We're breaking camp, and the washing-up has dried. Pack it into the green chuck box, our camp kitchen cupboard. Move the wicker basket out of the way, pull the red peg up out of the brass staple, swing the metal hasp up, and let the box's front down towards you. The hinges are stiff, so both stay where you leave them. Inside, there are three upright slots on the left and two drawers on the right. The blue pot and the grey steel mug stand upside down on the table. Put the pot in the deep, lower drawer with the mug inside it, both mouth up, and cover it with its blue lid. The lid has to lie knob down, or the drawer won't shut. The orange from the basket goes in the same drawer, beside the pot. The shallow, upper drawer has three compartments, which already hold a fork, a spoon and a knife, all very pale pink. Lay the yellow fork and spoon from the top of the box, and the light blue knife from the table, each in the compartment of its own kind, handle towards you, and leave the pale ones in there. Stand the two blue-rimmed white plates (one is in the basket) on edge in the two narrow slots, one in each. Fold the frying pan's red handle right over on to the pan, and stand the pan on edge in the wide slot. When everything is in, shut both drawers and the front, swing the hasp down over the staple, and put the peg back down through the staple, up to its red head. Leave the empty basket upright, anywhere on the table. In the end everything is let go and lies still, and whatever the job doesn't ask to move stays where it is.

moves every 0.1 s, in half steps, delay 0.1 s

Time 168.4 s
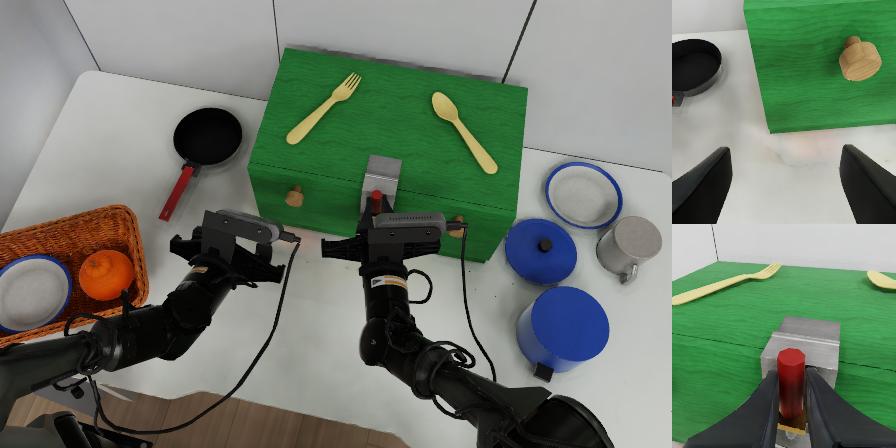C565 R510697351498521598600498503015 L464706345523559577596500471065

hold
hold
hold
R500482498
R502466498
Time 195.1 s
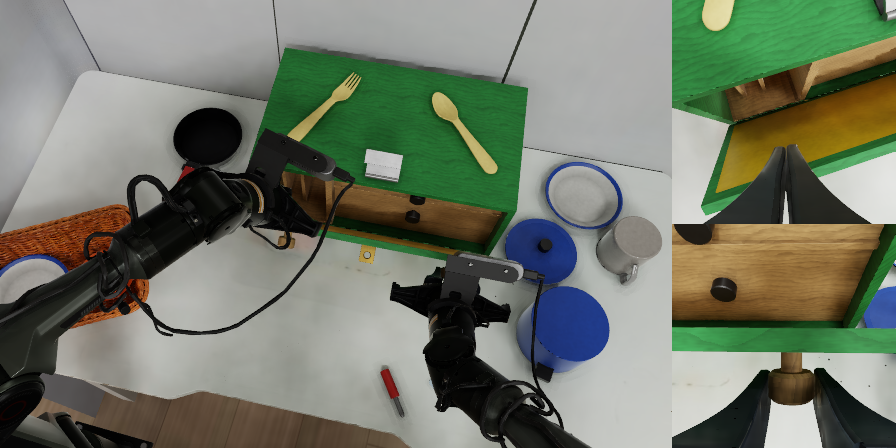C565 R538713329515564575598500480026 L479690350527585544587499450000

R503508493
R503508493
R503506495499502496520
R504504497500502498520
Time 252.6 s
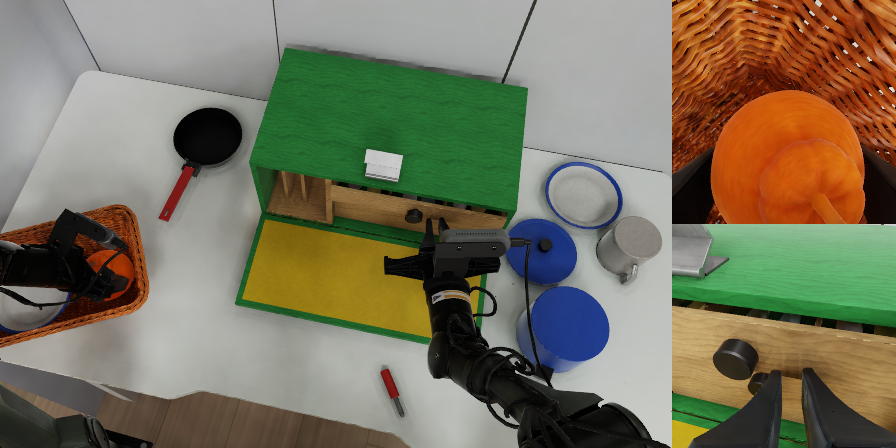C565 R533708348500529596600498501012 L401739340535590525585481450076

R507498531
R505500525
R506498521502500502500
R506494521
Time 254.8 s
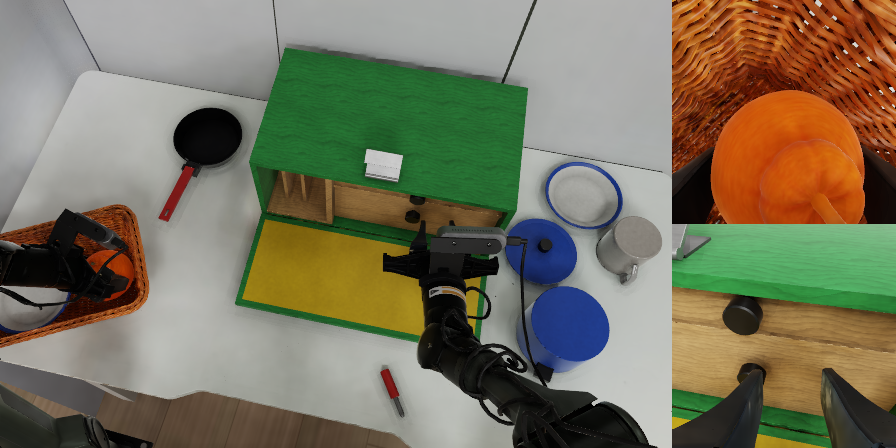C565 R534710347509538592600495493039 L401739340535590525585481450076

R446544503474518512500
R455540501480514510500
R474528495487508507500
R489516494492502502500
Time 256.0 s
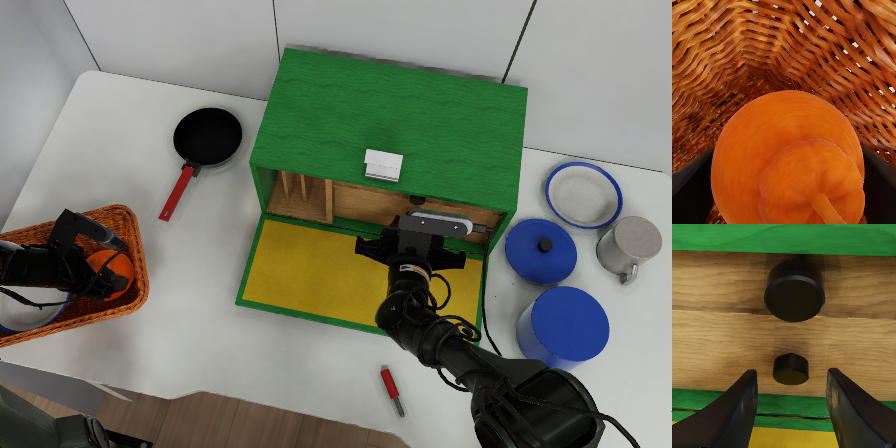C565 R526719354516550585599498483042 L401739340535590525585481450076

R499514513
R499514513
R498512509
R497508505
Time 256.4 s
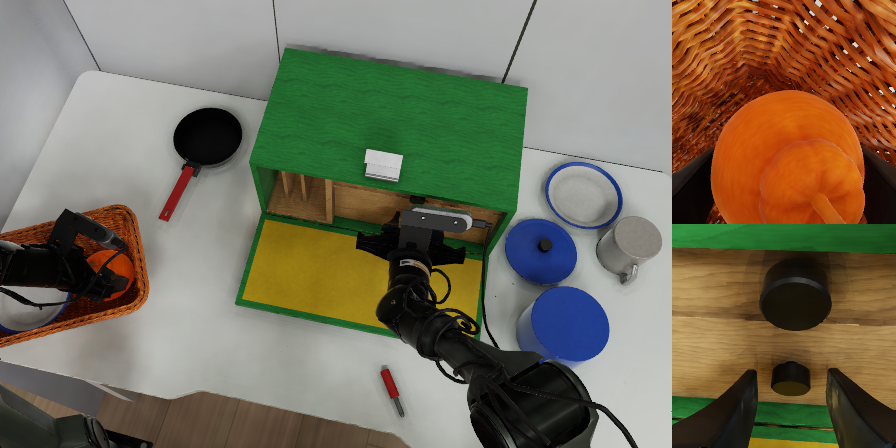C565 R527720356516550585599498483042 L401739340535590525585481450076

R496506501
R496504499
R495504497
R495504497
R497504496
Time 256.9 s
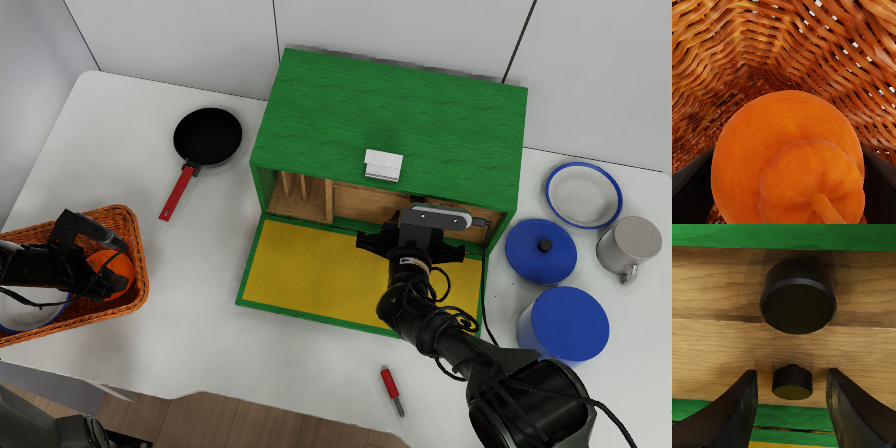C565 R527721357515550585599498484042 L401739340535590525585481450076

R500504498500500502472
R500502498500500502472
R502502498500500500484
R500502498500500500491
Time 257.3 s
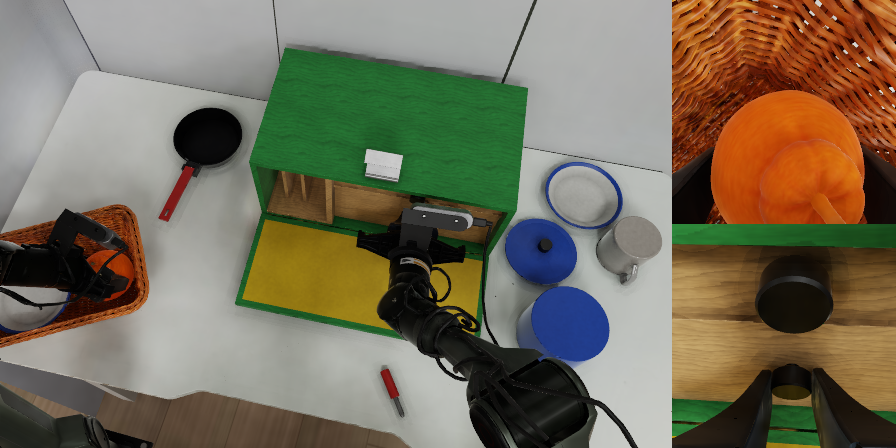C565 R527721357515550585599499483024 L401739340535590525585481450076

R498502498500500500491
R500502498500500500491
hold
hold
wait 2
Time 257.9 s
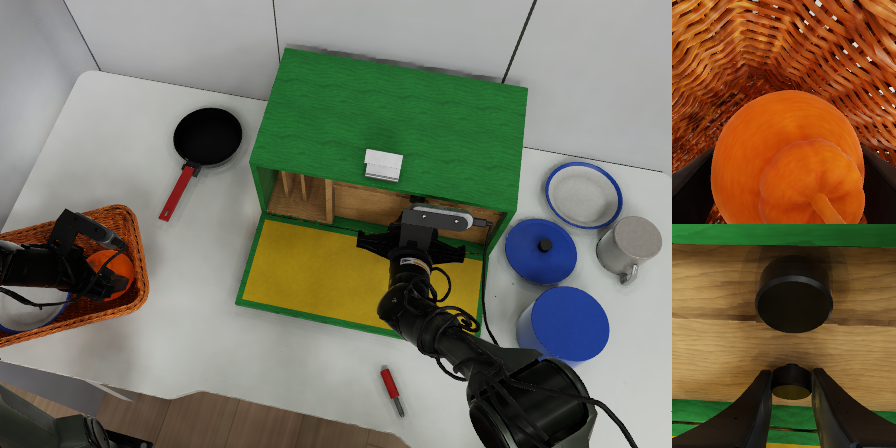C565 R527721357515550585599499483024 L401739340535590525585481450076

R496502482
R493504467
R489504447
R486504433
R484504424
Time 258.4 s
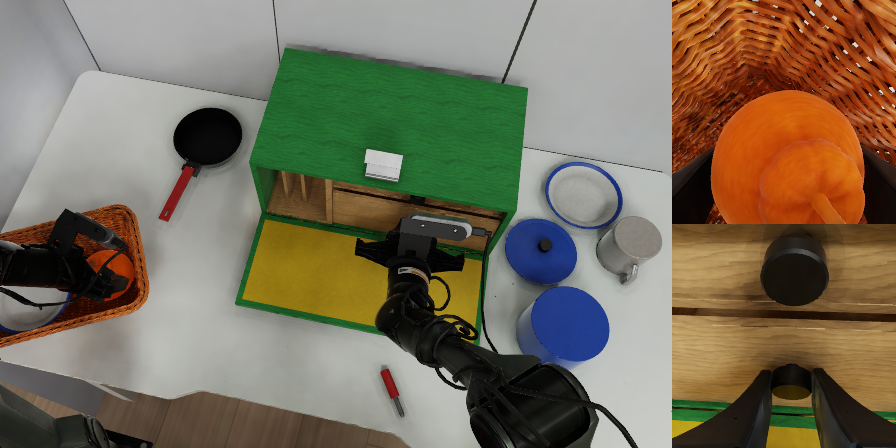C565 R526721352515549586599499483024 L401739340535590525585481450076

R482506416
R482506412
R481506410496500501490
R481506410
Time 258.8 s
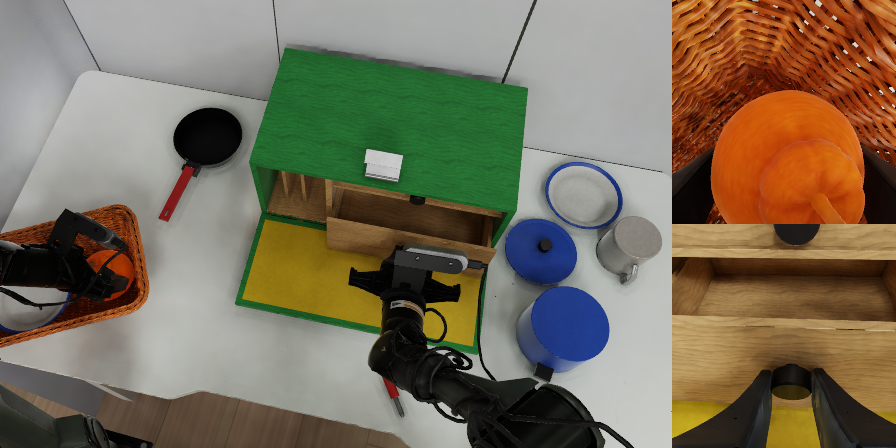C565 R523721340515549586599499483024 L401739340535590525585481450076

R481506408
R481506408
R481506408
R482504412
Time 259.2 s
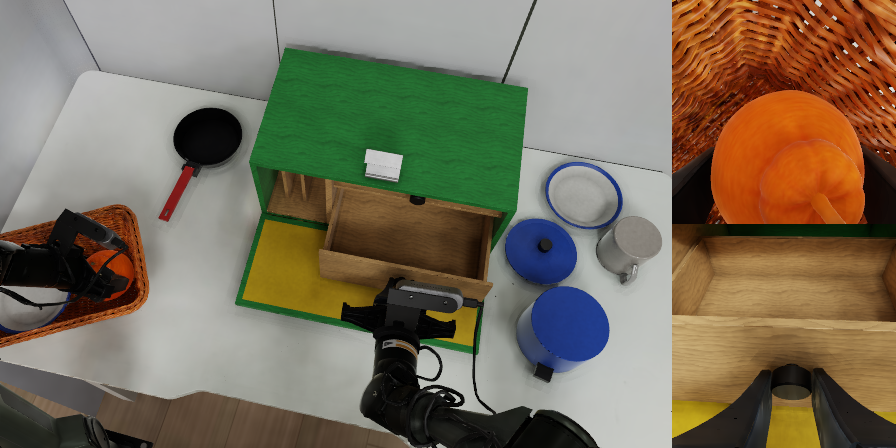C565 R520721326515549586599499483024 L401739340535590525585481450076

R486504421
R489504439
R491504449
R493504455
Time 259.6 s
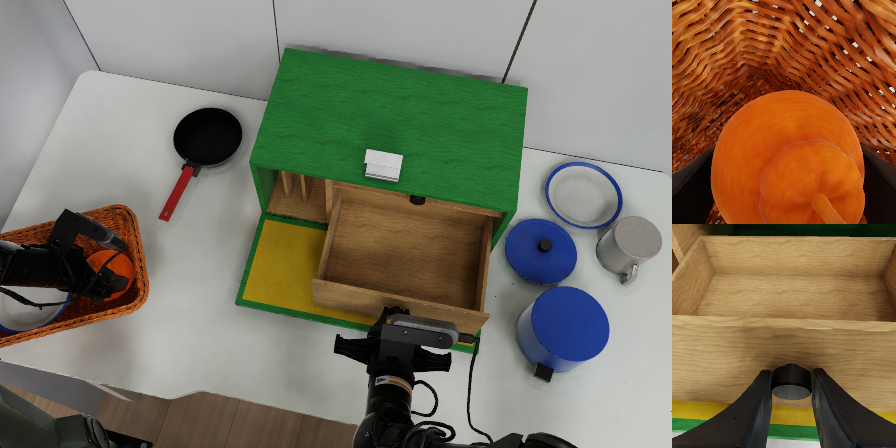C565 R518721316515549586599499483024 L401739340535590525585481450076

R493504458
R495504464
R496504470
R496504472
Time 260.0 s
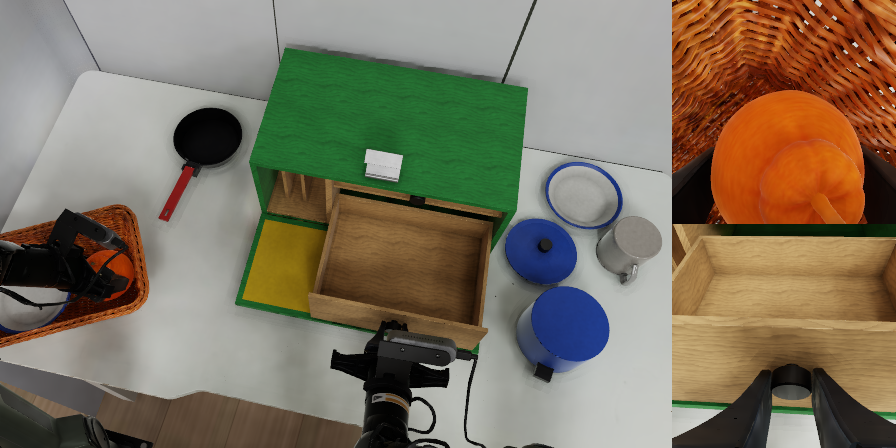C565 R517721311515549586599499483024 L401739340535590525585481450076

R496504472
R496504472
R496504472
R498504480
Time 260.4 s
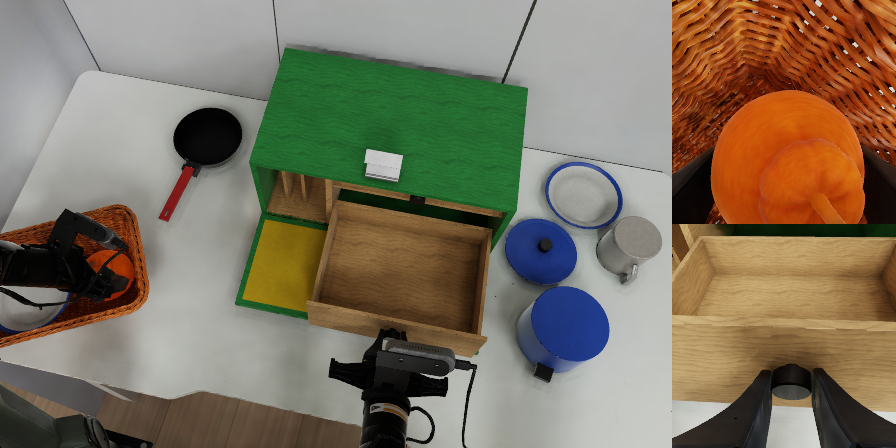C565 R516721307515549586599499483024 L401739340535590525585481450076

R499504486
R499504488
R499504488
R499504488
R499504488
R499504488
R499504488
R499504488
R499504488496500499519 L500470500
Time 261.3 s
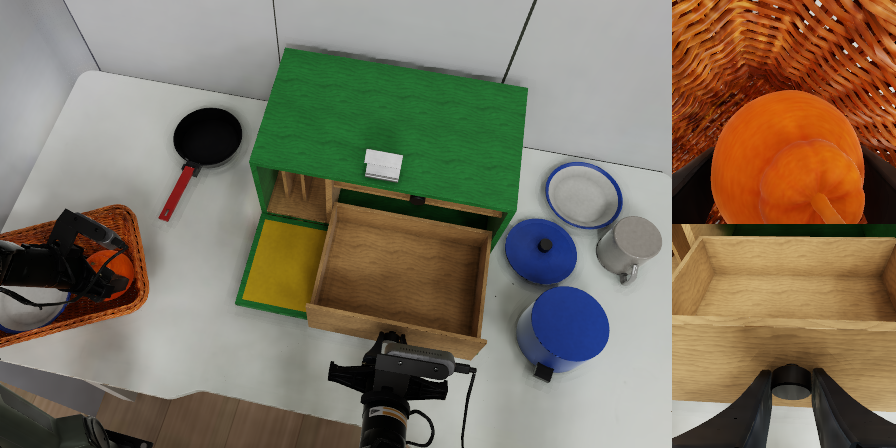C565 R516721307515549586599499483024 L401739340535590525585481450076

R499504488496500499519 L500440502
R502502489496500499512 L504416507
R505500495 L503402516502502500500
R504498499 L501420516
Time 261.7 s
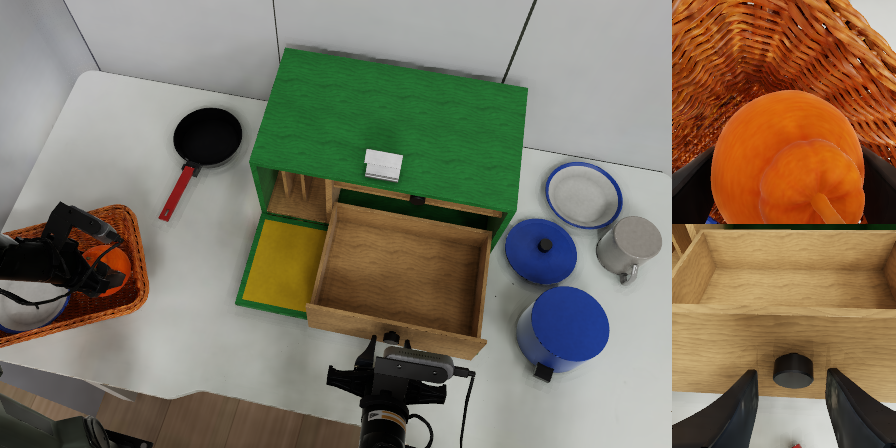C565 R516722305515551585599499483042 L402729341536590524584480450076

R502470498 L512412526502504500500
R499442496500498500500 L524400538502508500500
R499432496503492505500 L540406547500508500500
R497434496504490511500 L553424548500508502500
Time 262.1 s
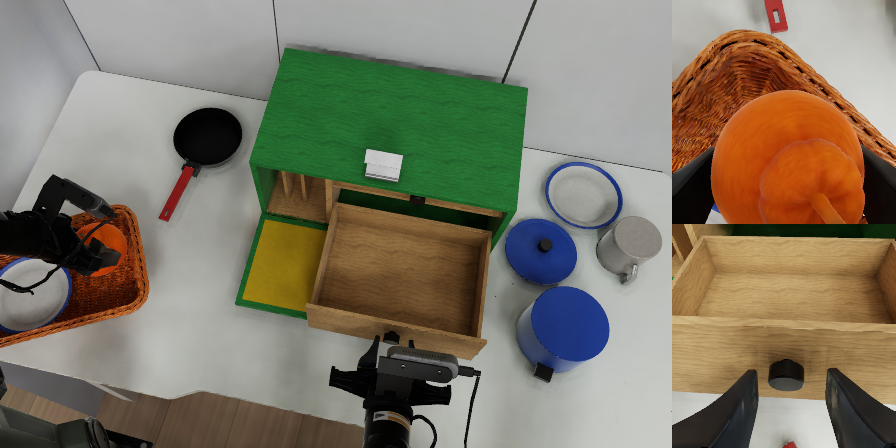C565 R517717304514551585599499484042 L404718345537590523582479447076

R497444496507488513500 L556444541500508502500
R503456495505486515500 L563466538500508502500
R507462494504482520500 L569482537498508500500
R505462497505480522500 L575492537498506500500
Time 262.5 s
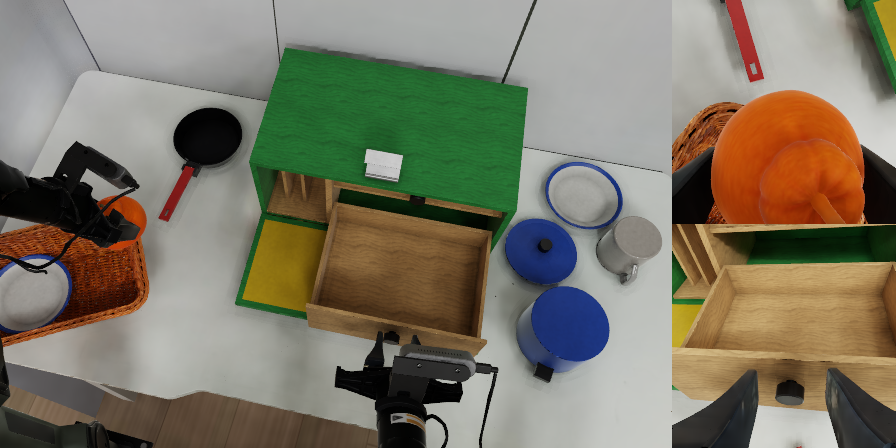C565 R517708303504550587599509490042 L415710352538590520579479442076

R502472500505484515500 L551494530
R507476505505486515500 L553496528504504501500
R513476505504484518500 L561500526504504501500
R518474506505482523500 L574502529506506501500
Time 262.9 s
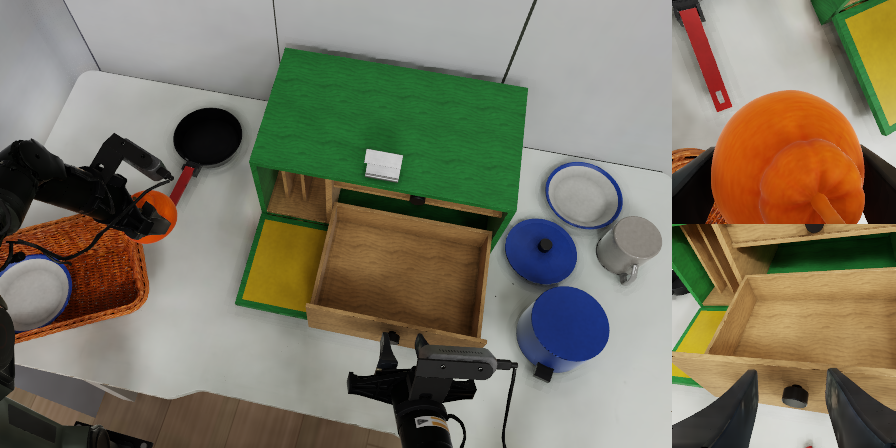C565 R519703302492548587598519499042 L426711354540590515576476439076

R509480506504486518500 L554498525506504501500
R513484503501488516500 L555494519506504501500
R519486502501488516500 L562492514509504502500
R526486499500486518500 L578494512509506502500
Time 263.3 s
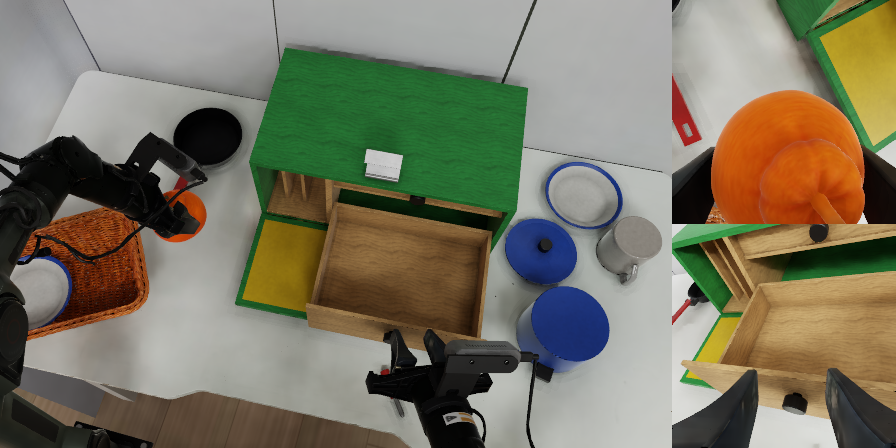C565 R522700302480546587595530506042 L437713355541590512573476435076

R516490499501488514500 L556492513508504500500
R514498491496490511500 L555488507508504500500
R521504485493490508500 L561480499508506500500
R528506480489490508500 L576476494508510500500
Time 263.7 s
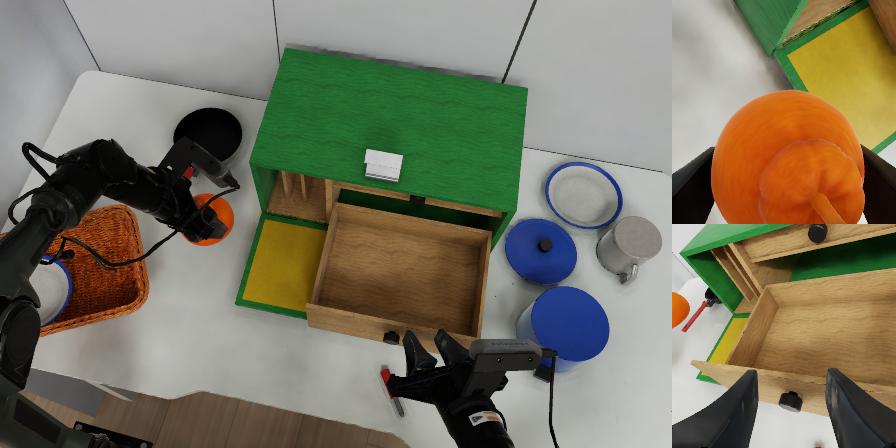C565 R526699301472545585592538511042 L448714354541591511569477432076

R519506484493492506500 L557476498508506500500
R520516479488496502500 L555468499510506500500
R530524477484500499500 L558462494510506500500
R541530471479502498500 L571454489512510499500
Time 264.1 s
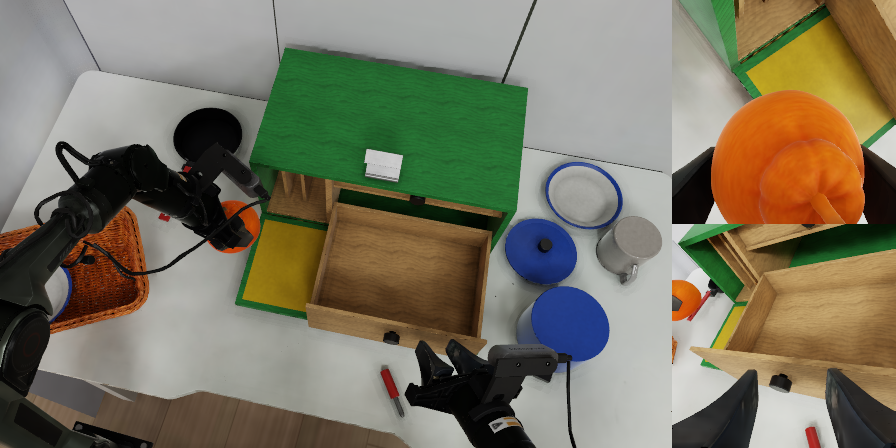C565 R530701298467549581590542511042 L459713350541591508565477427076

R528522478485500495500 L554458495512506498500
R530526479484504491500 L554454495512506498500
R541530481480510490500 L560450494510508498500
R553536481475514489500 L573444487510510498500
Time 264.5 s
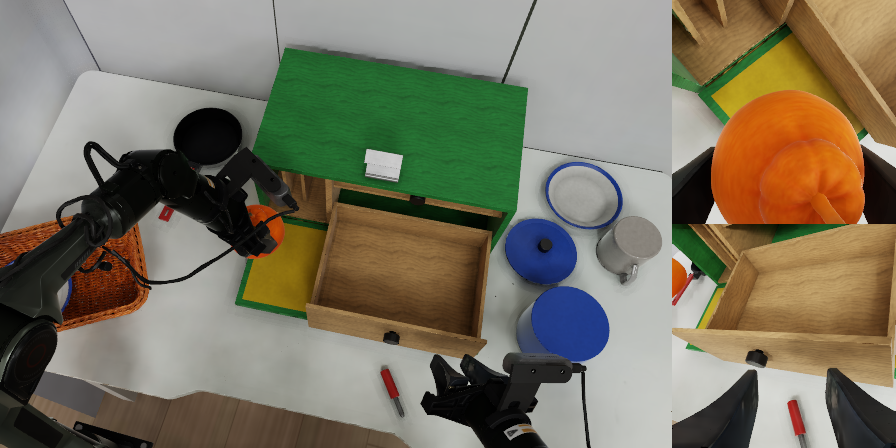C565 R536705294469557576591541506042 L469709347541591507560479423076

R540526485481512490500 L555456490508506498500
R541520491483512489500 L555464490505506497500
R547518498483514489500 L563468491505506497500
R557518500481516486500 L577466488505508497500
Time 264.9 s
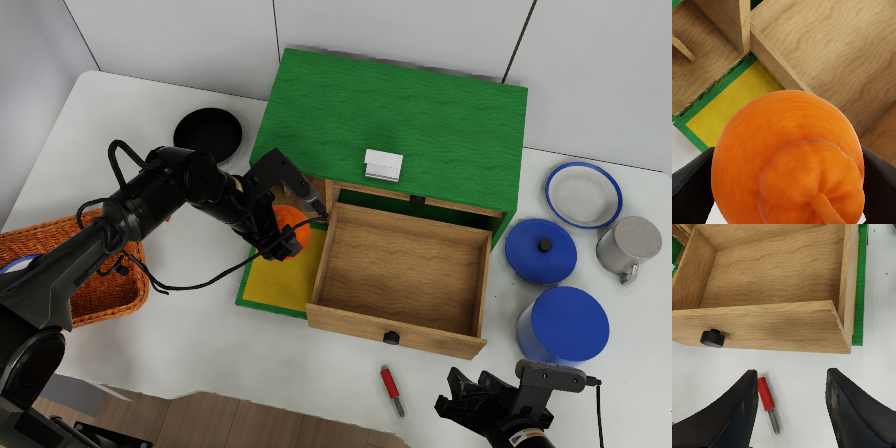C565 R542711291478568570593536494042 L479704344542591507555481419076

R542508504487512488500 L560470494505506497500
R544510505485512489500 L560472494504506497500
R550514506481514490500 L566474492504506497500
R559518506479516486500 L581474487505506495500
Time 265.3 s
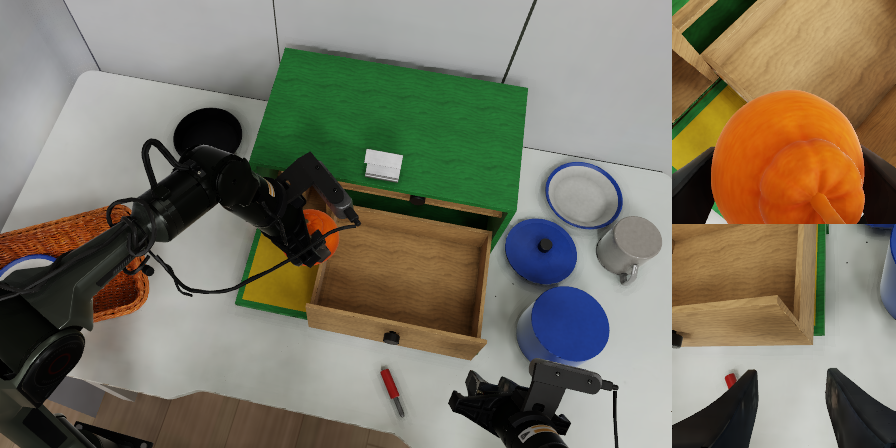C565 R549714290487575565594530484042 L490702341542590505551480416076

R544512505483510489500 L561476491505504495500
R546512507483510489500 L564480493505504495500
R551514508481512490500 L570482493505504495500
R559518508477514488500 L583482489505506493500
